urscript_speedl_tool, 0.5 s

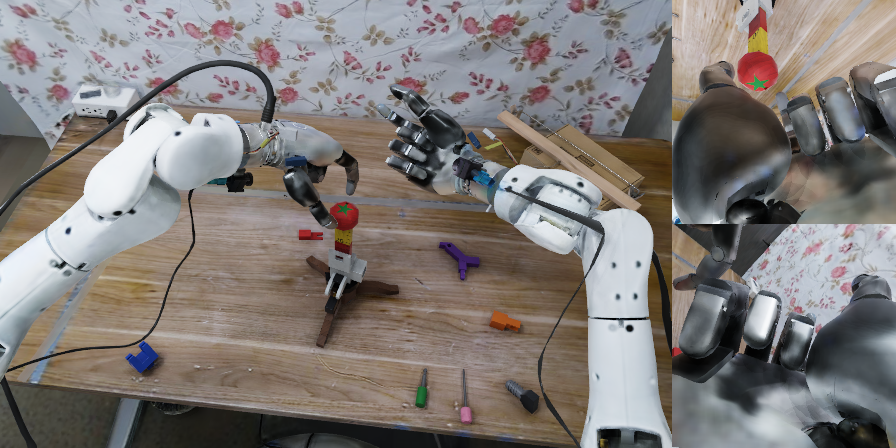R 78 512 605, -62 -45 65, 24 -89 -38, 52, tips 26 -128 249, 26 -192 248, 29 -143 144, 51 -138 138, 63 -148 117. L 0 609 489, 21 97 -14, 38 5 92, 59, tips -50 136 232, -48 206 231, -14 157 133, 6 159 130, 23 168 117. Camera 891, 0 80 60, 100 0 0

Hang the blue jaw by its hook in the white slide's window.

speedl(in_tool([0.000, 0.000, 0.000, 0.00, 0.00, 0.00]), a=5) # right
rq_move(110) # right
set_thumb([0.000, 0.000, 0.000]) # right
set_index([0.000, 0.000, 0.000]) # right
set_middle([0.000, 0.000, 0.000]) # right
set_ring([0.000, 0.000, 0.000]) # right
set_little([0.000, 0.000, 0.000]) # right
speedl(in_tool([0.000, 0.001, -0.003, -0.01, 0.00, 0.00]), a=5) # left
rq_move(87) # left
set_thumb([0.000, 0.000, 0.000]) # left
set_index([0.000, 0.000, 0.000]) # left
set_middle([0.000, 0.000, 0.000]) # left
set_ring([0.000, 0.000, 0.000]) # left
set_little([0.000, 0.000, 0.000]) # left
